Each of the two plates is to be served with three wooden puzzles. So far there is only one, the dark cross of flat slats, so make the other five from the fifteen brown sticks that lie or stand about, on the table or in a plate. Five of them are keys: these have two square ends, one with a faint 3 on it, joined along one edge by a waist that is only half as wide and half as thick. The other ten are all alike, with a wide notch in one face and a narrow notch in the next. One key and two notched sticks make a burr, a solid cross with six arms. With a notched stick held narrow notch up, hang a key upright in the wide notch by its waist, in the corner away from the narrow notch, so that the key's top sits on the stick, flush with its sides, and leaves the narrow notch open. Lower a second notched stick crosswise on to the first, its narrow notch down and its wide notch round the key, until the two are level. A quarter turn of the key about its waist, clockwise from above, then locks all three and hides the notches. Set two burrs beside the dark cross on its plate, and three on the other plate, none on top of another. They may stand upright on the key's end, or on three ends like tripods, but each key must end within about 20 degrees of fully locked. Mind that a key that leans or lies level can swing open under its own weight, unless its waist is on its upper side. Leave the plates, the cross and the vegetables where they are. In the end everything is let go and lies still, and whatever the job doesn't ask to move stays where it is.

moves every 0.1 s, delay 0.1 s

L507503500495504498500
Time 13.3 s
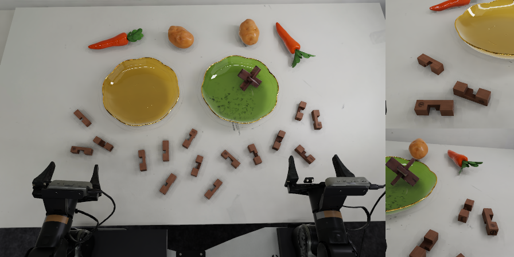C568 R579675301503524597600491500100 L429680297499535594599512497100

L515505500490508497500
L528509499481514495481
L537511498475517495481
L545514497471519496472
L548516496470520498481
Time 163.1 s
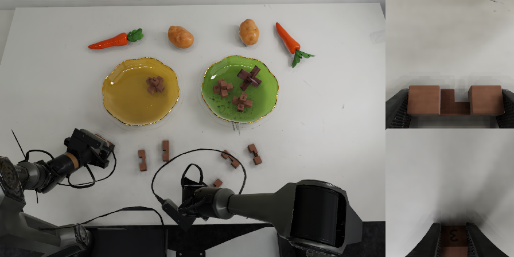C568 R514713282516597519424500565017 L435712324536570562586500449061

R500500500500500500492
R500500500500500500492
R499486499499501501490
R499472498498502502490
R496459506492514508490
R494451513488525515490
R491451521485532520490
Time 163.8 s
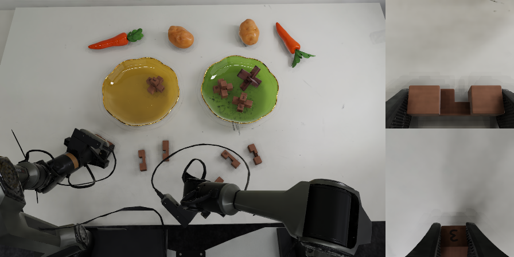C568 R514706284513598513430500572017 L435712324536570562586500449061

R490453525485534523490
R488452529487534525490
R487450531488533527490
R485449531489533527490
R483450530488533527490
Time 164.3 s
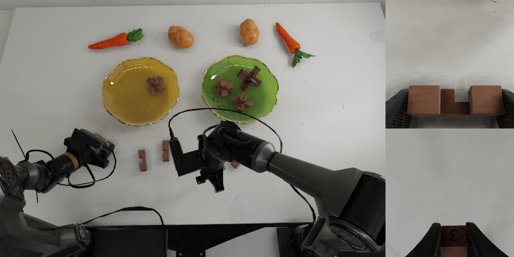C568 R511689297484599495475500597017 L435712324536570562586500449061

R483447532488533527490 L501493499
R484445534488534528490 L502486498499501499490
R485441537490534528490 L508472501499501498490
R486438539491534528490 L514463503500502497490
R486437541492534528490 L530456511503504493490
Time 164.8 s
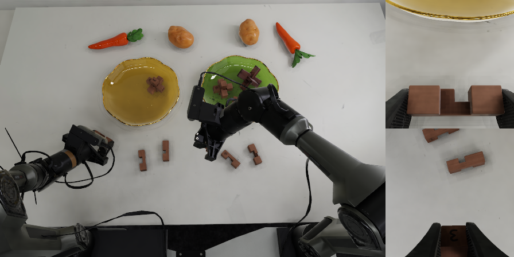C568 R506672312449586497522516596017 L437705325538568563586500448061

R486436542493535528490 L544453517507505489490
R488435544493535528490 L554451520509507485490
R491433545493535528490 L558448522510507483490
R494433545493535528490 L560445523511507481490
R497434544493536528490 L560444522511507481490
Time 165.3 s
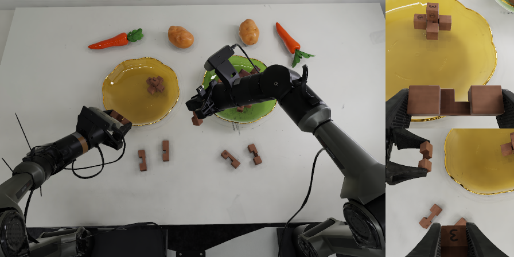C568 R502652330428566519557541571017 L457684333554552566579494440061

R498436542493536528490 L559444522511508481490
R498438539492535528490 L558445523511508481490
R498437536493533529490 L558447523510508481490
R498436531493531531490 L558449522510508481490
R501456525495525528490 L558449522510509481490
